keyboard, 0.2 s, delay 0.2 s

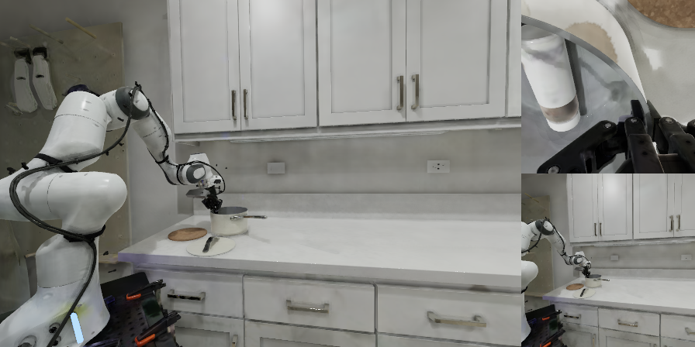R -254 259 1140, 17 95 28, -86 1 51, 4. Camera 342, 0 4 100, 100 2 0

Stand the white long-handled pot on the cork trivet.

> a22 r25 s11 q3 x4
